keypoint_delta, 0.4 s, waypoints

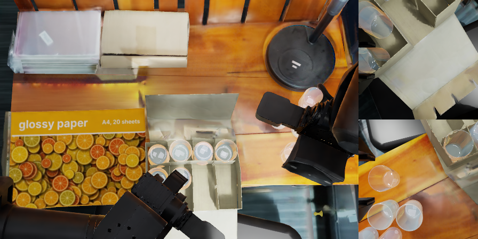R 257 876 146, 0 100 0, 42 0 91, 50. L -36 922 36, 0 100 1, -62 1 -78, 38. Camera 990, 0 97 23, 100 0 0

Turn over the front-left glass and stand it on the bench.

R498499500502501504499501495 L483394498529503520515495497
